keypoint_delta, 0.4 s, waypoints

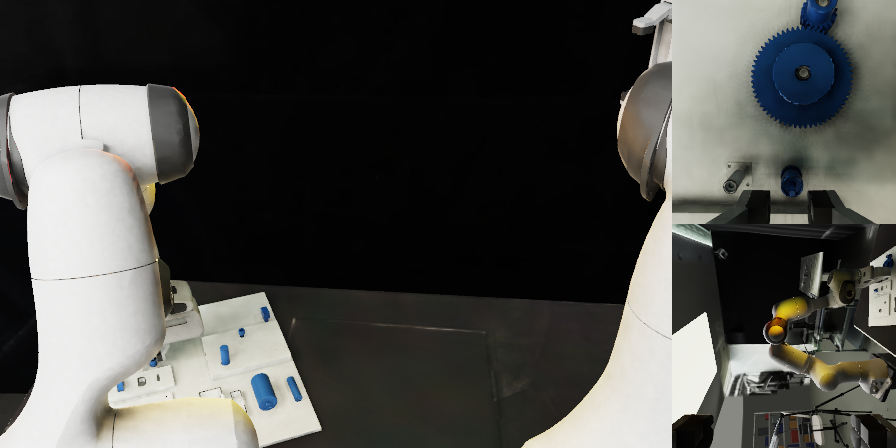R 370 265 775, -92 10 -37, 10 99 4, 78. L -339 845 863, -1 100 0, 94 1 34, 21. Camera 880, 0 54 84, 100 0 0

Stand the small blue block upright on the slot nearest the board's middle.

R500500500 L498510509505499502497500499
